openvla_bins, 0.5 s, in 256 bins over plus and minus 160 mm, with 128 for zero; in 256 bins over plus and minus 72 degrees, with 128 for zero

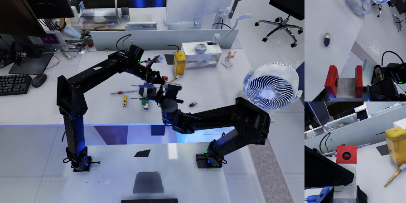R 54 -68 800, -9 -79 61, 94 13 31, 20. L 51 -87 799, 86 39 32, 29 15 -95, 40. Camera 835, -1 -54 -84

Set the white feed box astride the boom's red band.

129 128 129 128 128 128 0 117 124 124 128 128 128 123
